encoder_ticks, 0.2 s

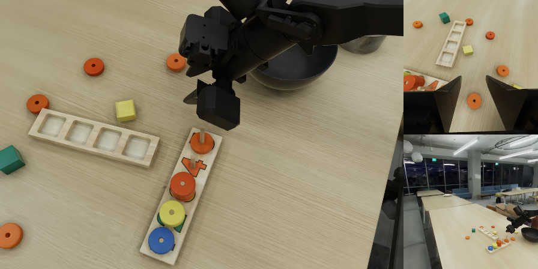R joints -26 120 95 -29 -17 -22, 503 -191 75, 64 1 -77, 2 -100 0, 47. Camera 456 129 549, 4 -44 -89, -100 -9 -1
1751,3412,3127,1721,1854,1799,47

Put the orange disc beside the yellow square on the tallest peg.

1745,3439,3163,1710,1873,1821,48
